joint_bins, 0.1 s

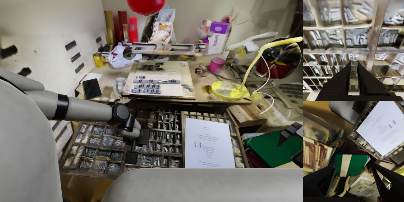R joints -74 119 -92 -129 -26 -24 -54, 220 -364 122, 0 -1 -100, 87 49 0, 89. L joints -61 45 -97 -103 -64 -21 -45, 361 126 -69, 13 2 -99, 12 99 3, 16. Torso joints 520. Base. Camera 64 61 522, 69 0 -72, 0 -100 0

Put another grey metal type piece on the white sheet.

128 128 128 128 128 128 128 253 128 128 128 128 128 128 128 49 128 128 128 128
